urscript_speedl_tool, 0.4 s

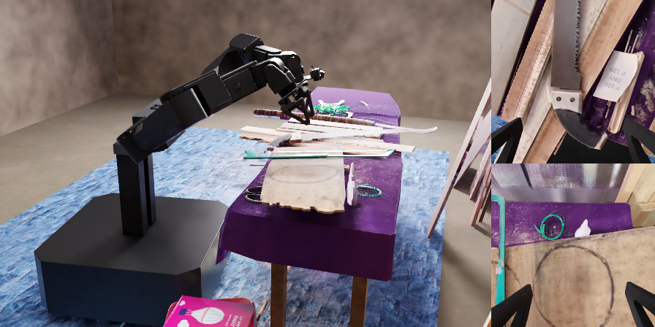R 180 416 1529, 61 78 -16, -26 0 -97, 85. L 213 497 2013, 27 96 6, 10 3 -99, 94. Base. Camera 661, 0 34 94, 100 0 0

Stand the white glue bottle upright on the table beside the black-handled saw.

speedl(in_tool([-0.014, 0.026, 0.130, 0.01, 0.09, -0.04]), a=5) # right
rq_move(76) # right
speedl(in_tool([-0.037, -0.004, 0.063, 0.12, -0.05, -0.02]), a=5) # left
rq_move(22) # left
set_base([0.001, 0.000, 0.001])
